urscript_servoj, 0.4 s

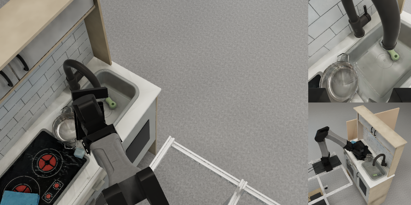R joints -29 89 49 -4 -2 18, 346 -168 71, 64 -31 -70, -63 -74 -24, 32. Camera -36 49 985, 26 -39 -88, -84 -55 0
servoj([-0.4996, 1.5510, 0.8472, -0.0751, -0.0288, 0.3070])
rq_move(144)

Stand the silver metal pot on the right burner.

servoj([-0.4973, 1.7548, 0.9645, 0.0070, -0.0300, 0.3077])
